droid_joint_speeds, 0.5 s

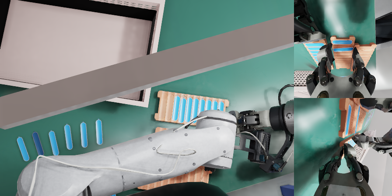R joints -73 -26 37 -82 -153 20 -44, 275 -239 21, 13 80 -58, 9 58 81, 0. L joints 30 -108 8 -61 43 -26 -67, 224 -182 37, -5 -12 -99, -93 37 1, 57. Camera 205 -17 1186, 15 -4 -99, -23 -97 0

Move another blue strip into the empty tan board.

[0.00, 0.00, 0.00, 0.00, 0.00, 0.00, 0.00, 1.00, 0.03, -0.02, 0.05, 0.09, 0.07, -0.05, 0.12, 0.42]
